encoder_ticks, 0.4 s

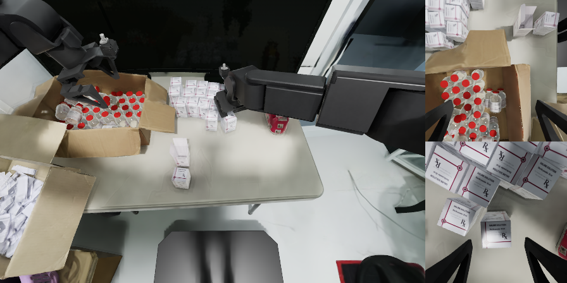R joints -60 16 89 -78 -74 -42 59, 613 -35 103, 24 9 -97, 37 -93 0, 62. L joints 62 -48 -61 68 70 -76 -71, 573 286 241, -1 -33 -95, -100 3 0, 99. Torso joints 40. Base. Camera 220 25 591, 49 0 -87, -1 -100 0
1370,2230,3055,1163,1211,1572,2714,62,2752,1503,1355,2825,2849,1180,1238,99,40,0,0,2048

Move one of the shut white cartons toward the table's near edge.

1378,2227,3056,1175,1212,1581,2706,62,2752,1503,1355,2825,2849,1180,1238,99,40,0,0,2048
